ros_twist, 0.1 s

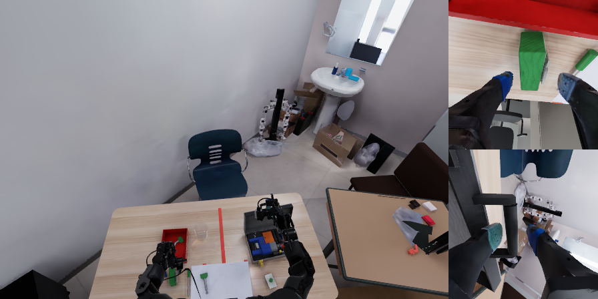R 512 -242 207, 81 11 -57, 57 9 82, 30. L 253 266 46, -25 -3 -97, 13 -99 -1, 56. Camera -103 26 1256, 70 -5 -71, -8 -100 -1

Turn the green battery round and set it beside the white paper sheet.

right_twist: {linear: {x: -0.051, y: 0.001, z: 0.019}, angular: {x: 0.01, y: 0.03, z: 0.01}}
right_gripper: {position: 0.031}
left_twist: {linear: {x: -0.007, y: 0.000, z: -0.051}, angular: {x: -0.02, y: 0.02, z: -0.02}}
left_gripper: {position: 0.058}
